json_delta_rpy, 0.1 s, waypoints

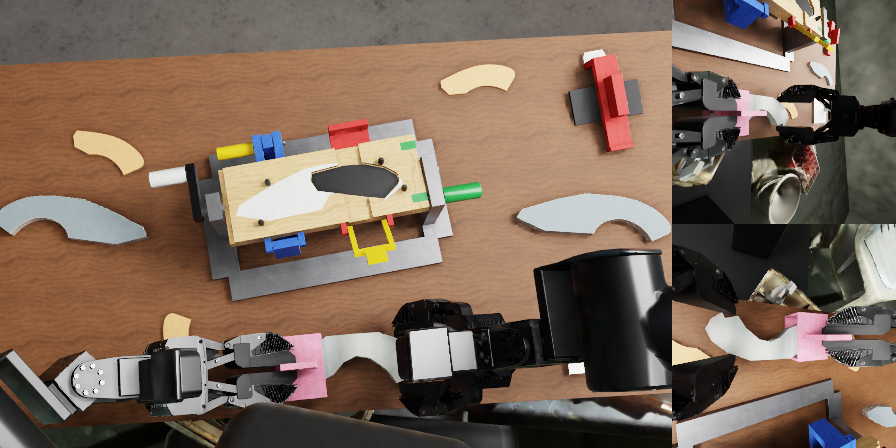R 195 -81 258, -1 51 -86, 100 3 1, 54. L 194 58 297, 3 -82 -57, -100 -4 0, 7. Camera 163 0 1266, 20 -1 -98, -6 -100 0

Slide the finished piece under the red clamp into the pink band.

{"right": {"position": {"x": -0.8, "y": 17.6, "z": -1.9}, "rotation": {"roll": -0.6, "pitch": 0.7, "yaw": 0.6}, "grip": 0.48}, "left": {"position": {"x": -0.2, "y": 0.2, "z": 0.8}, "rotation": {"roll": -0.4, "pitch": -0.1, "yaw": -0.2}, "grip": 0.04}}
